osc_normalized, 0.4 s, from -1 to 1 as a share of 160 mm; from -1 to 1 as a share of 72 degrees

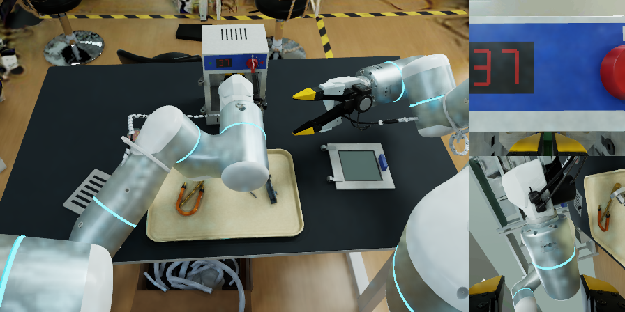R 692 -141 219, -33 94 5, -31 -6 -95, 79. L 921 -8 158, 100 2 -3, 2 -100 0, 8. Camera 76 26 857, 62 -3 -79, -4 -100 1

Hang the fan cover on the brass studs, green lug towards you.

[0.000, 0.000, 0.000, 0.000, 0.000, 0.000, -0.13, 0.027, -0.002, 0.007, 0.000, 0.000, 0.000, 1.00]
